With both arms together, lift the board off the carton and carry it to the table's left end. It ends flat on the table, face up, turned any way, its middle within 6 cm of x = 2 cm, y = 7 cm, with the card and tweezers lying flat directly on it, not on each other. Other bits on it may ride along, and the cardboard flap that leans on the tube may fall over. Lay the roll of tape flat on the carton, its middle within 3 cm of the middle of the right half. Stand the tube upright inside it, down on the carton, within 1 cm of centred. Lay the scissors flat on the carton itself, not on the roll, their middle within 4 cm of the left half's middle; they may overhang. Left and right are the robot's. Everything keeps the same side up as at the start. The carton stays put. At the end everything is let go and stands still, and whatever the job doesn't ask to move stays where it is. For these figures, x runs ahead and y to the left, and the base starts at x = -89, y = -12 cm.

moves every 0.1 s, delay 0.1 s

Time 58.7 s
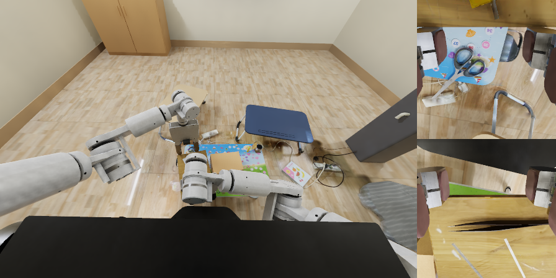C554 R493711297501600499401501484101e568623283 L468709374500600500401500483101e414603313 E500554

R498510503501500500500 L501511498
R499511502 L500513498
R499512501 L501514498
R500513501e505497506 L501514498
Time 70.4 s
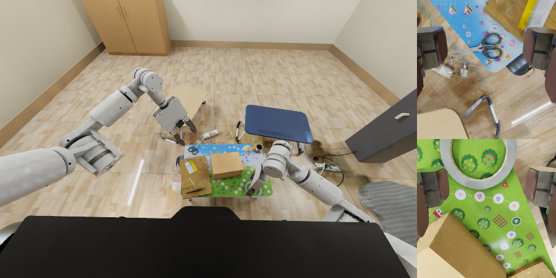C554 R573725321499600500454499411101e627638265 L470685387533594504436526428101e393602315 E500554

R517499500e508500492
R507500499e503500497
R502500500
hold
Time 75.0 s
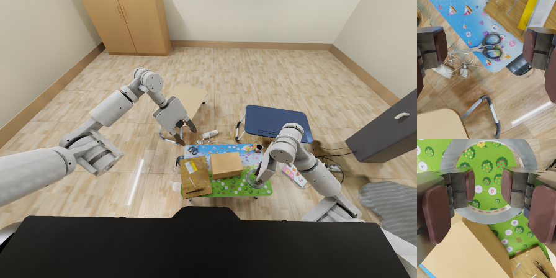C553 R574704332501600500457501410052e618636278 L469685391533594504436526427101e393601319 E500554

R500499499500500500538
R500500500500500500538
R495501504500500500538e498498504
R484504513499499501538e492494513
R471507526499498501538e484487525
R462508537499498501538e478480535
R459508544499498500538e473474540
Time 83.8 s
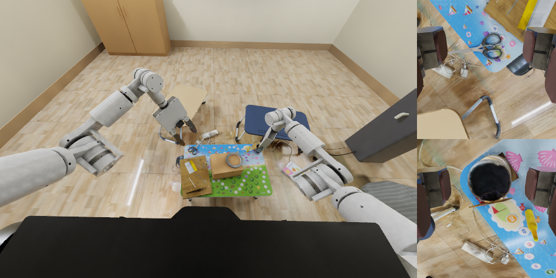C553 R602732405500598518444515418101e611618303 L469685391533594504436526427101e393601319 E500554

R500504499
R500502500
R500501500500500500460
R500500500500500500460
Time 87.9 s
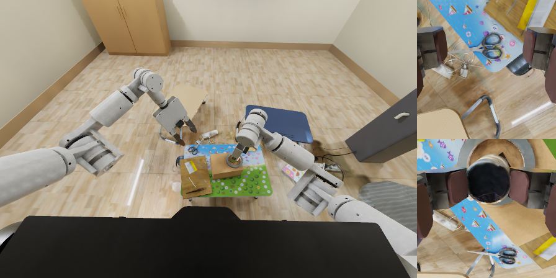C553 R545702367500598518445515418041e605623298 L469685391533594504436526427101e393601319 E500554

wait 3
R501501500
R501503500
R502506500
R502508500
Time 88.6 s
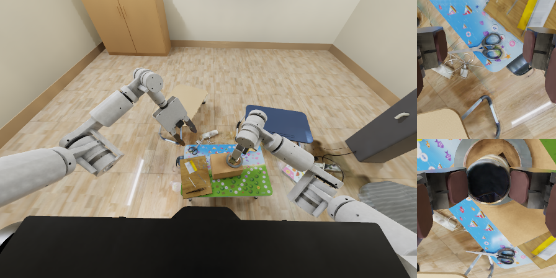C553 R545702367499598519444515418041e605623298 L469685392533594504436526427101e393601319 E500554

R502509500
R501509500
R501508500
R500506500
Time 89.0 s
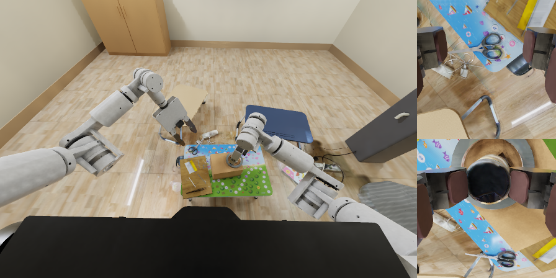C553 R546706367499598519444515418041e605624297 L469685392533594504436526427101e393601319 E500554

R500504500
R500502500
R500501499500500500533
R500500500500500500533
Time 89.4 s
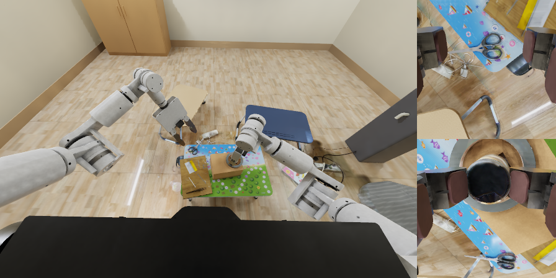C553 R546707367499598519444515418061e606625296 L469685391533594504436526427101e393601319 E500554

R500499500500500500510
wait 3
R500497500
R500493500
R500487500
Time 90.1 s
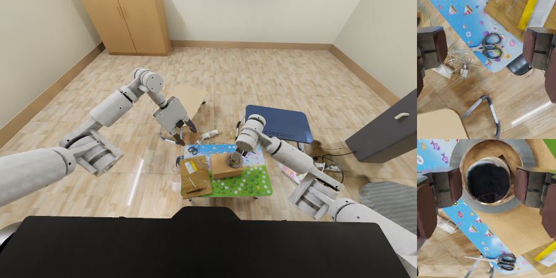C553 R546707367500598518444515418071e606624296 L469685391533594504436526427101e393601319 E500554

R500481501
R505475501
R509470500
R516468500500500501512
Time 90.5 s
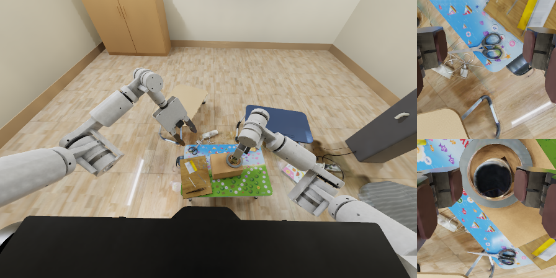C553 R548697366500598518445515418071e607622299 L469685391533594504436526427101e393601319 E500554

R522466500500500501512
R527465499500500500513
R528465499501500500508
R525469500501500500509
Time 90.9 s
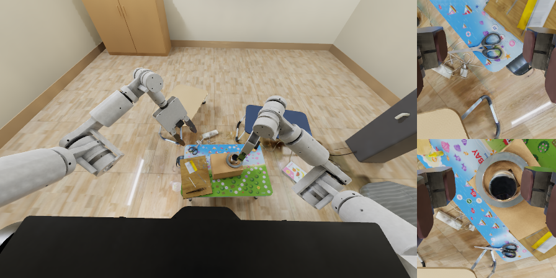C553 R557685366499598518444514418090e611619301 L469685391533594504436526427101e393601319 E500554

R522472500500500500506
R515480500500500500505
R510487500
R505494500
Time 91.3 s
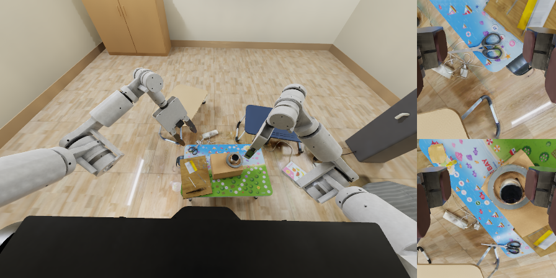C553 R566675365500598518444515418101e615616303 L469685392533594504436526427101e393601319 E500554

R501498501
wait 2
L500501500e501500500
L501505503500497500500e501504498
L502512506500492499500e500509495
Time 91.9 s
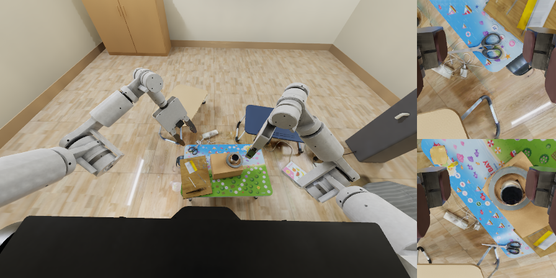C553 R566674365500598518444515418101e616616303 L468686392533594504437525427101e393602318 E500554

L502519509500488498500e498515491
L502524510500486497500e498520488
L502528512501484497500e498524485
L502531513501481496500e498526482
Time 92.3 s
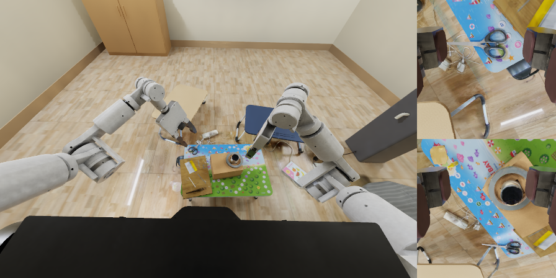C553 R566674365500598518444515418101e616616303 L470695397535593512455528415101e393610314 E500554

L502533512500479494500e497529478
L501534511500478493500e497530475
L500534511501477493500e497531472
L499534509501476492500e497531469
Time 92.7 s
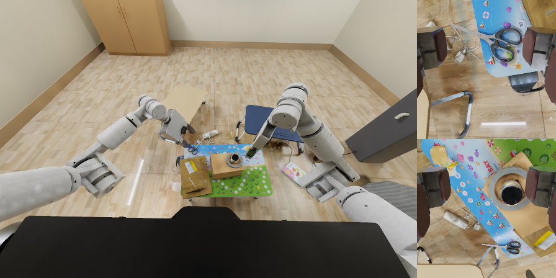C553 R566674365500598518444515418101e616616303 L470707403537590524484531406101e391620305 E500554

L499533506500476490500e497531466
L498531503500476489500e497529464
L497527500501477489500e497528462
L497524497501478489500e497526460
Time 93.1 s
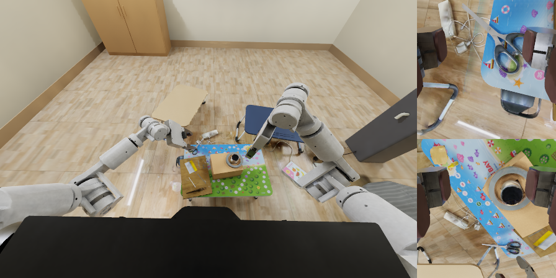C553 R566674365500598518444515418101e616616303 L470719406538584539524532408101e390632291 E500554

L496521494500479487500e497523460
L497518491500481487500e497521459
L496514490500482487500e497518459
L499510487501483487500e497516459
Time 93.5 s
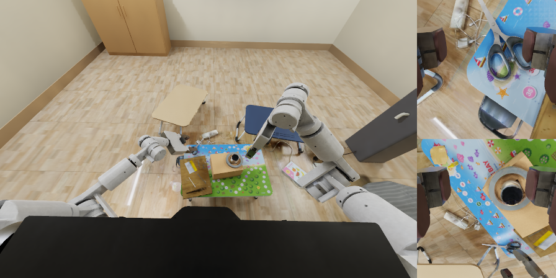C553 R566674365500598518444515418101e616616303 L469726405539576552556525421101e389642275 E500554

L499508485501485487500e496513460
L499506483500488488500e497510463
L500503483500489489500e498508468
L500501485500491490500e498506471
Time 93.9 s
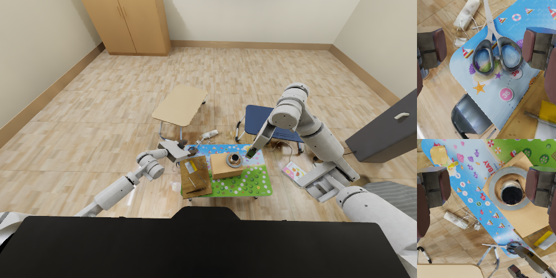C553 R566674365500598518444515418101e616616304 L468728400540566563578511438101e387647258 E500554

L501501485500493491500e499504475
L501500488500494493500e499503480
L501500490499496495500e499502486
L500500495499498497500e500501493
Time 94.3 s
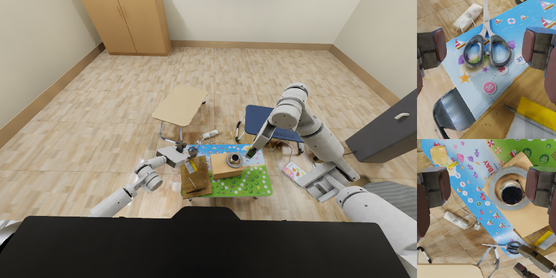C553 R566674365500598518444515418101e616616304 L469728395542562566583503445101e386649249 E500554

Le500500497
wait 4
L501501500
L501502501501501500500
L501503503501502500500
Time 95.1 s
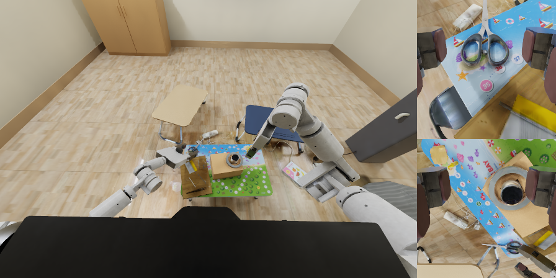C553 R566674365500598518444515418101e616616304 L469727395542562566584502445101e386649249 E500554

L503504504
L503504505500502500500
L502504503e496498509
L501503504
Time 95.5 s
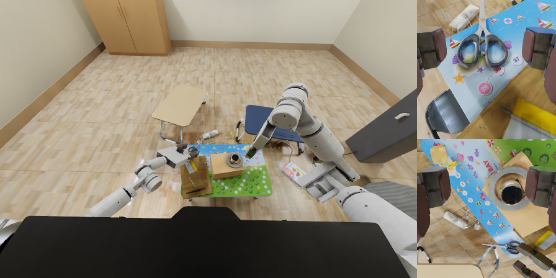C553 R566674365500598518444515418101e616616303 L470729396544561565582501443101e385649251 E500554

L502504503
L502503503500501500500
L501502502
L501501502
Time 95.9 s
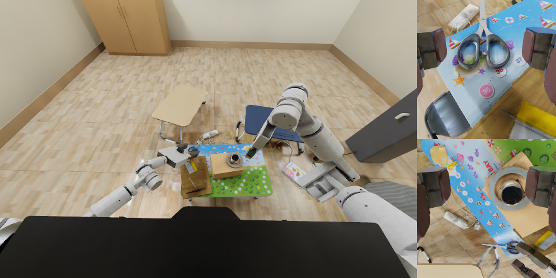C553 R566674365500598518444515418101e616616303 L470731397545562565582501443101e385648253 E500554

L502502501
L502502501
L501501501
L501501502
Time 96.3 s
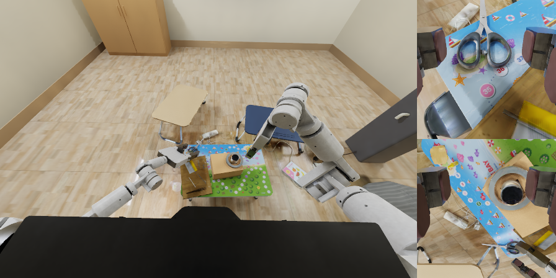C553 R566674365500598518444515418101e616616303 L471732397545562565582501443101e385648254 E500554

L501501502
L501502502
L502502501
L502501501
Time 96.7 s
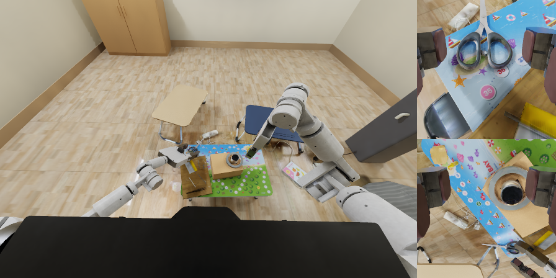C553 R566674365500598518444515418101e616616303 L471733398545562565582501442101e385648254 E500554

L501501501
L500501501
L501501501
L501502502
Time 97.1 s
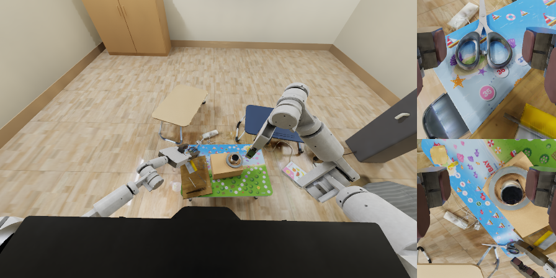C553 R566674365500598518444515418101e616616303 L471733398545562565582501442101e386648255 E500554

L502502502
hold
hold
hold
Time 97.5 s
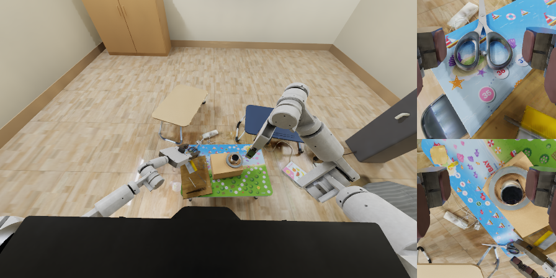C553 R566674365500598518444515418101e616616303 L472734399545562565582501442101e387648255 E500554

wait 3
L500501501
L500501501
L501500502
L501501502
hold
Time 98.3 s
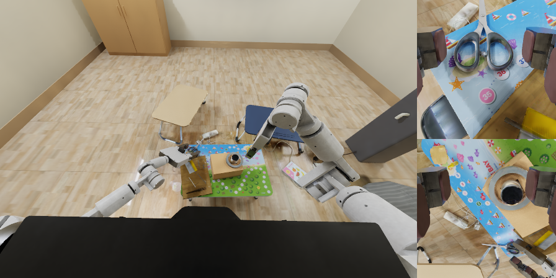C553 R566674365500598518444515418101e616616303 L472734399545562565582501442101e387648256 E500554

L500501501
L501501502
L501501502
L500501501
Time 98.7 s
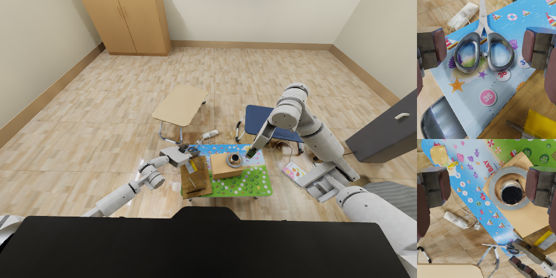C553 R566674365500598518444515418101e616616303 L472735400545562565582501442101e387648256 E500554

L500502501
L501502501
hold
L500501501
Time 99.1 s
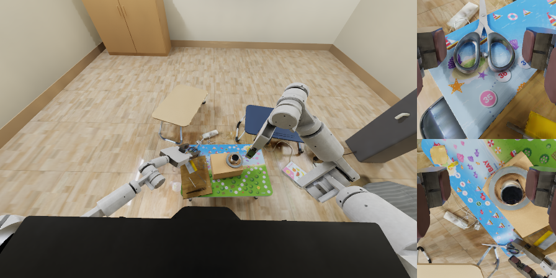C553 R566674365500598518444515418101e616616303 L472735400545562565582501442101e388648257 E500554

L500501501
L501501502
L501501501
L500501501
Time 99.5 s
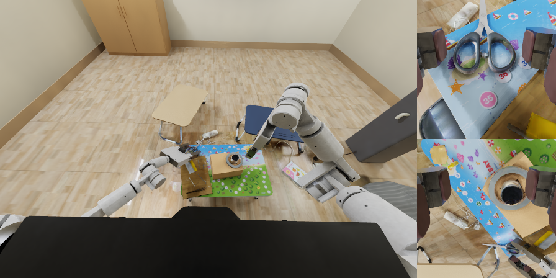C553 R566674365500598518444515418101e616616303 L473736400545562565582501442101e388648257 E500554

L500501501
L500501501
L501502501
L501502501
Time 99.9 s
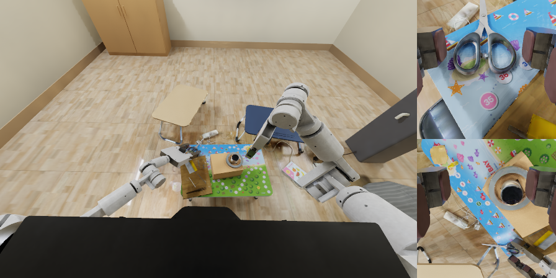C553 R566674365500598518444515418101e616616304 L473736401545561565581502442101e388648258 E500554

L500500500
L500500500
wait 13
L500500500500500500460
L500500501500500500460
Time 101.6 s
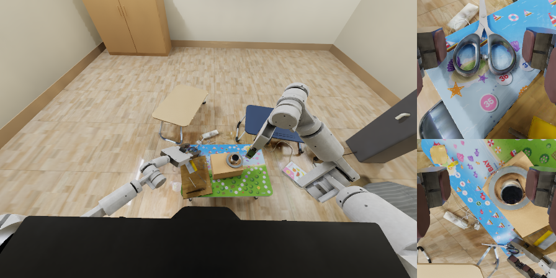C553 R566674365500598518444515418101e616616303 L473736401545561565581502442080e389648258 E500554

L500501500500500500460
L501500500500500500476
L500500500500500500477
L500500500500500500477
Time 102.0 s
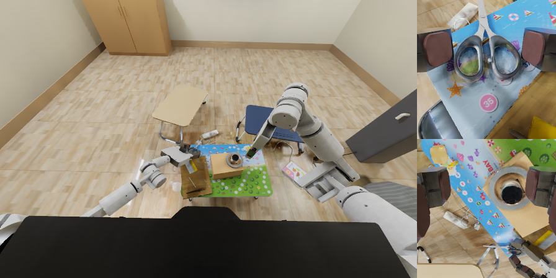C553 R566674365500598518444515418101e616616303 L473736401545561565581502442063e389648258 E500554

L500500500500500500477
L501501502
L501502503
L502501502
L501501502
L501501501
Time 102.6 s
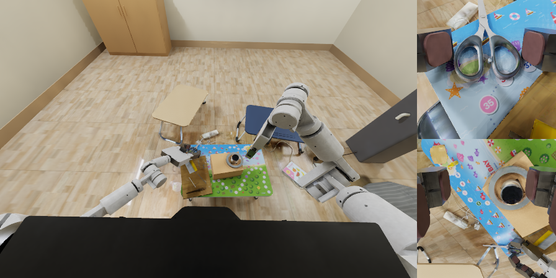C553 R566674365500598518444515418101e616616303 L474737402545561565582501442063e390648259 E500554

L501501501
L501502501
hold
hold
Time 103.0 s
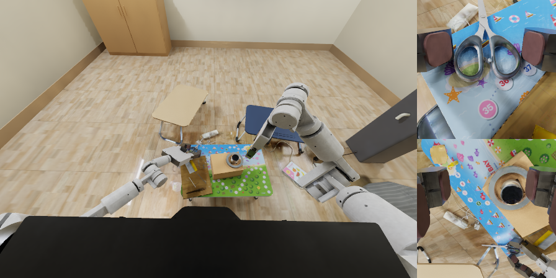C553 R566674365500598518444515418101e616616303 L474737403545561565582501442063e390648259 E500554

L500500501
L500501501
hold
hold
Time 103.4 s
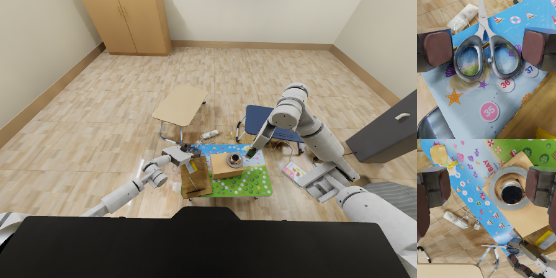C553 R566674365500598518444515418101e616616303 L474737403545561565582501442063e391647260 E500554

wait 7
L500498500
L500496500
L501487499
L502479498
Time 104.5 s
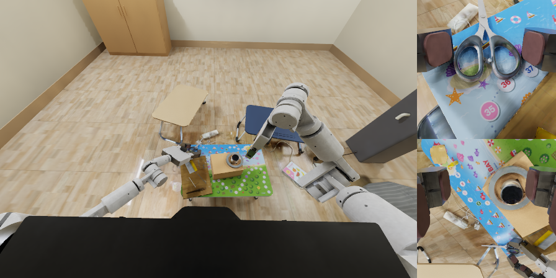C553 R566674365500598518444515418101e616616303 L474736403545562565582502442063e390648259 E500554

L507470493
L510467488
L515466483
L518466480500499500490
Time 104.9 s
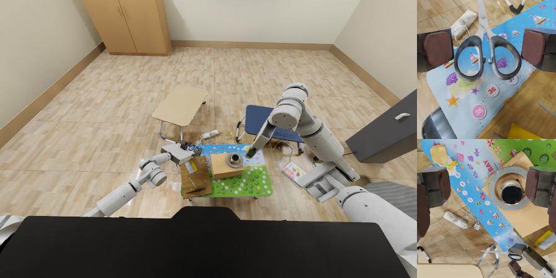C553 R566674365500598518444515418101e616616304 L477725399544562565582502442062e390648255 E500554

L519466478
L519466478500499499490
L518466479
L519466479500499499490
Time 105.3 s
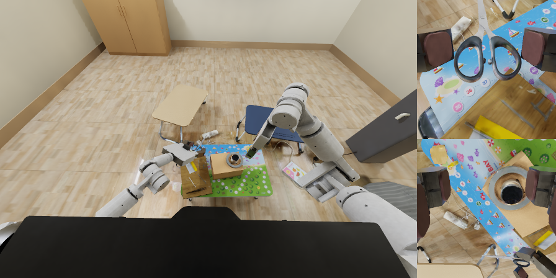C553 R566674365500598518444515418101e616616303 L485709389543562566582503443062e396650247 E500554

L518467480
L518469481500499499490
L513477486e503500500
L509485491e495500505
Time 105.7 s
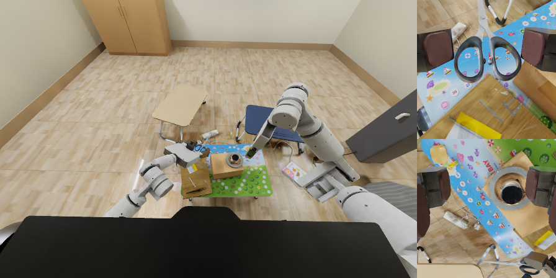C553 R566674365500598518444515418101e616616304 L492697381544561566583501444062e400651242 E500554

L504493496
L501497500
hold
hold
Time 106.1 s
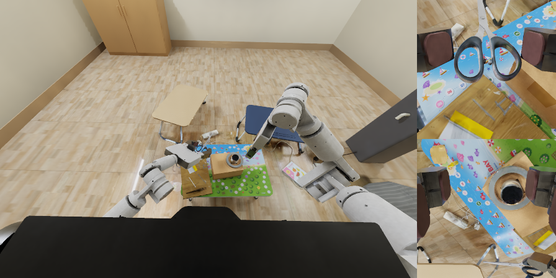C553 R566674365500598518444515418101e616616303 L492696381543562566583502444062e400651243 E500554

L504504495499499500490e503500499
L514515481498498501490e503500493
L528524465e502501487
L540527450e501501482
L545523444e502500482
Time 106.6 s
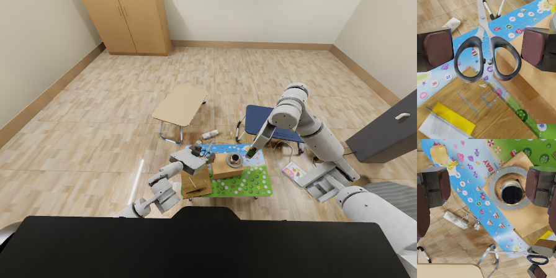C553 R566674365500598518444515418101e616616303 L502703368541563566584501447062e400651239 E500554

L543516448501502500490e502500484
L530507465e501500489
L512503484e500500495
L502501496
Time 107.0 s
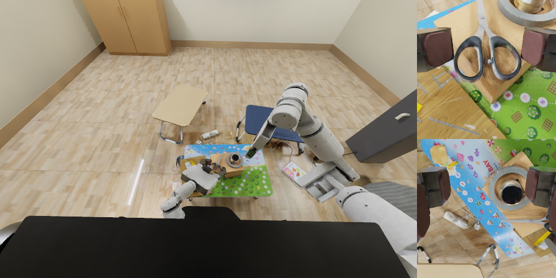C553 R566674365500598518444515418101e616616303 L515708353543562566583502444062e401651234 E500554

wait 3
L500500500
L500501501
L500502500
L500503500
L500502500e502499494
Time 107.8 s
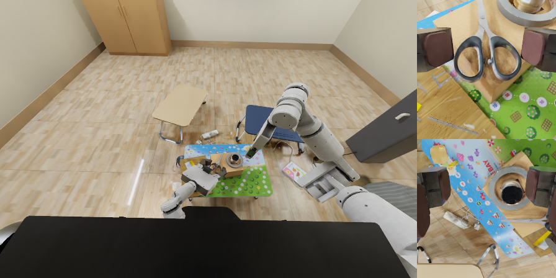C553 R566674365500598518444515418101e616616303 L515708353542562566583502445062e401651233 E500554

L500502500e505499488
L501503499500501500490
L500503500
L500502500
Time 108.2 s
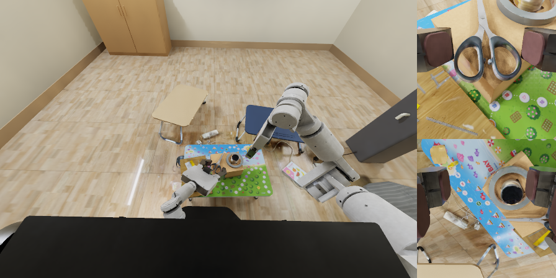C553 R566674365500598518444515418101e616616303 L515709353543562566583501445062e402651231 E500554

hold
L500501500e504499492
L500502500e503499492
L500502500
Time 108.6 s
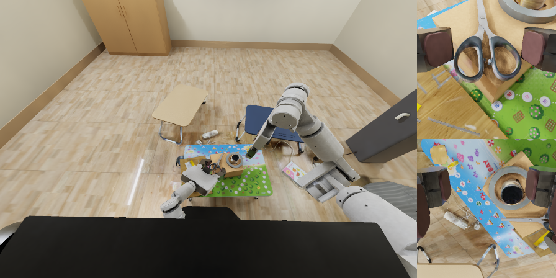C553 R566674365500598518444515418101e616616303 L514710353543562566583502444062e403651231 E500554

L500502500
hold
L499502500
Le501499495
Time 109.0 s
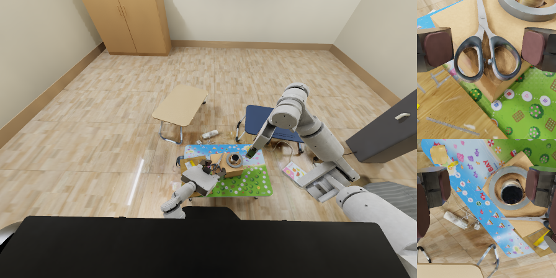C553 R566674365500598518444515418101e616616303 L514711353543562566583502444062e403651230 E500554

L500502500e502499495
hold
L500502500
hold
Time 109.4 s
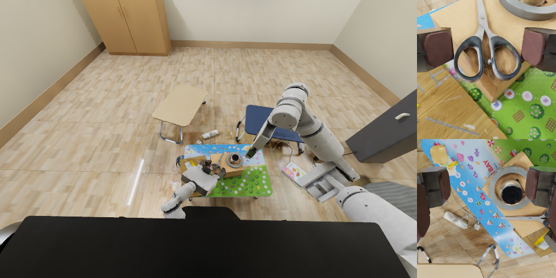C553 R566674365500598518444515418101e616616303 L514711353543562566583502444062e404650229 E500554

L500502500
L500502499
L500502500
L500502500
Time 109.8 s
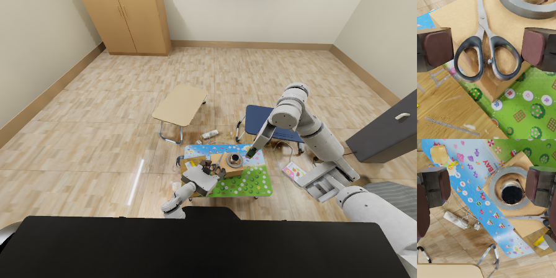C553 R566674365500598518444515418101e616616303 L514712353543562566583502444062e404650229 E500554

L500502500
L500500500
L500500500
hold
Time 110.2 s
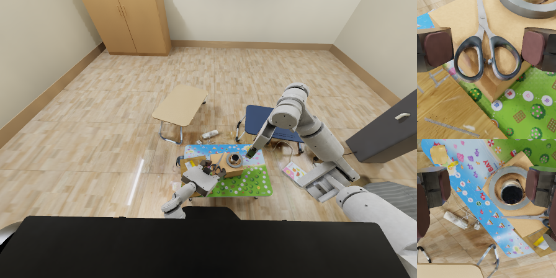C553 R566674365500598518444515418101e616616303 L515712353543562566583502444062e404650229 E500554

hold
L500499500500500500514
hold
L500498500500500500506
L500498500500500500495
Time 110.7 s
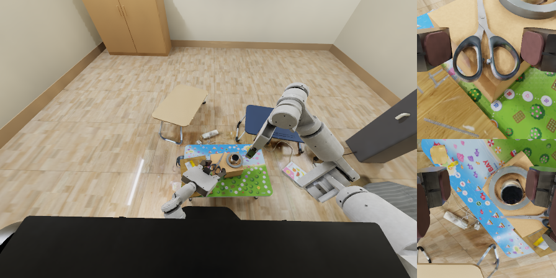C553 R566674365500598518444515418101e616616303 L515712353543562566583502444066e404650229 E500554

Re501500500 L500498500500500500507e497500503
L500498500500500500513
L500497500
L500497500500500500509
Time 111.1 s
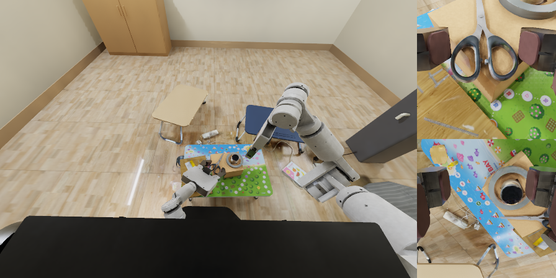C553 R566674365499598518444515418101e616616304 L515712353543562566583502444065e403651229 E500554

L500498500500500500510
L500497500500500500506
L500496500500500500514
Re500500500 L500497500500500500516e498500503
